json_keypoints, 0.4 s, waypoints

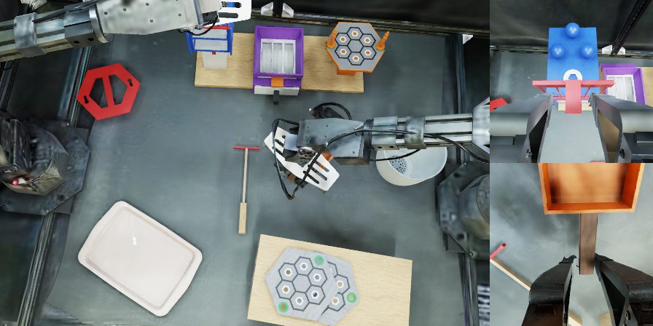R 27 -62 31, 0 -1 -100, -58 -82 1, 15. L 217 128 318, 63 4 -77, 6 -100 -1, 34. Camera -225 24 916, 29 2 -96, 10 -99 1
{"right": {"points": [26.5, -61.0, 151.3, 36.7, -48.0, 31.2, 16.6, -76.6, 31.4]}, "left": {"points": [140.7, 122.8, 410.3, 218.2, 100.9, 317.3, 215.1, 155.2, 317.8]}}

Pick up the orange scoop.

{"right": {"points": [30.2, -79.6, 155.5, 33.2, -69.7, 35.5, 27.6, -88.9, 35.4]}, "left": {"points": [140.8, 122.6, 410.2, 218.5, 100.2, 317.4, 215.5, 155.2, 317.9]}}
